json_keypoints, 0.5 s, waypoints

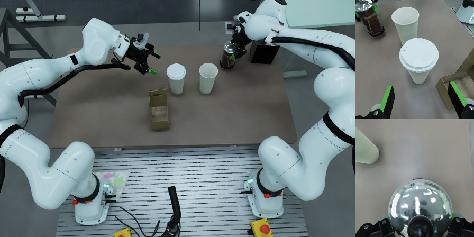R 628 -290 118, 2 41 -91, 100 -3 1, 72. L 503 76 191, -16 -79 -59, -98 20 0, 89. Camera -222 -8 1124, 43 0 -90, -3 -100 -1
{"right": {"points": [624.7, -338.4, 227.6, 581.4, -288.5, 117.3, 673.8, -291.0, 118.6]}, "left": {"points": [522.2, 171.2, 261.5, 449.0, 87.2, 190.8, 556.1, 65.3, 190.5]}}

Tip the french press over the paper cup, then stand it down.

{"right": {"points": [694.0, -354.1, 212.0, 669.1, -303.9, 102.7, 721.5, -305.5, 102.6]}, "left": {"points": [522.2, 171.2, 261.4, 449.1, 87.2, 190.8, 556.2, 65.3, 190.5]}}
